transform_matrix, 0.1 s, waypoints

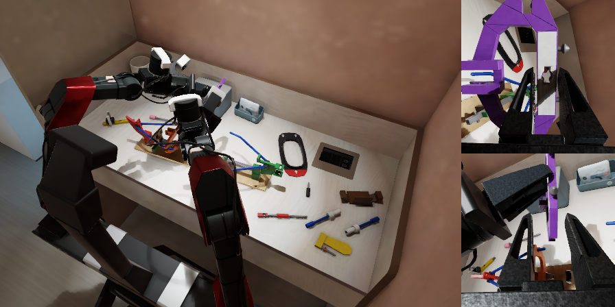R 382 3 268, 89 38 -25, 21 -84 -50, 27. L 445 24 266, 65 -69 -30, -18 -53 83, 18. Camera -192 -428 854, 57 35 -74, 52 -85 0
right matrix: 0.399 0.212 0.892 0.382 -0.397 -0.837 0.376 0.003 0.827 -0.504 -0.250 0.268; gripper: 0.027
left matrix: 0.735 -0.178 0.655 0.445 0.488 -0.531 -0.692 0.024 0.471 0.828 -0.304 0.266; gripper: 0.018

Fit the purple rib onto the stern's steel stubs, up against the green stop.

right matrix: 0.398 0.216 0.892 0.382 -0.395 -0.837 0.379 0.003 0.828 -0.503 -0.248 0.268; gripper: 0.028
left matrix: 0.734 -0.165 0.658 0.444 0.493 -0.537 -0.685 0.024 0.466 0.828 -0.313 0.267; gripper: 0.000
